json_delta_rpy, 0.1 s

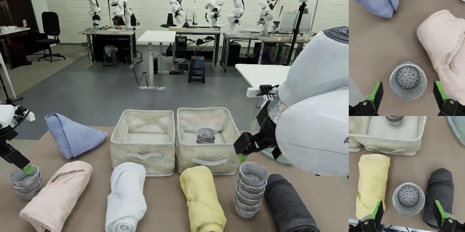R 344 -228 205, 41 7 -91, 17 -99 0, 87. L 383 439 113, 29 -18 -94, -51 -86 1, 86. Camera -103 -22 562, 88 2 -48, 3 -100 2

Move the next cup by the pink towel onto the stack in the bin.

{"left": {"grip": 1.00}}
